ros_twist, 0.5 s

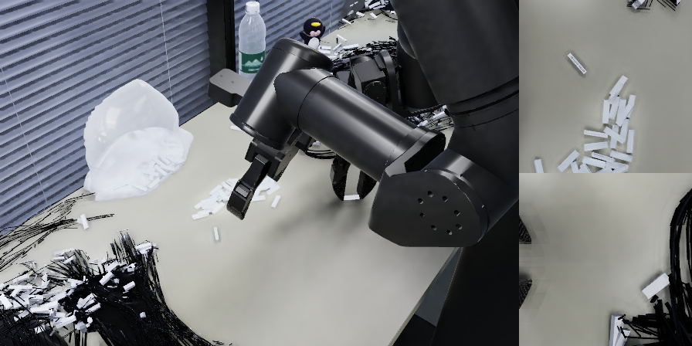R 125 -66 21, 0 1 -100, -71 -70 -1, 29. L 201 137 96, 30 5 -95, 15 -99 0, 105. Camera -246 665 707, 49 -60 -63, -77 -63 0

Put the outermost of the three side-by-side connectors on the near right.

right_twist: {linear: {x: 0.003, y: -0.004, z: -0.009}, angular: {x: -0.01, y: 0.00, z: 0.01}}
right_gripper: {position: 0.043}
left_twist: {linear: {x: -0.026, y: -0.035, z: -0.001}, angular: {x: -0.05, y: 0.24, z: 0.11}}
left_gripper: {position: 0.105}
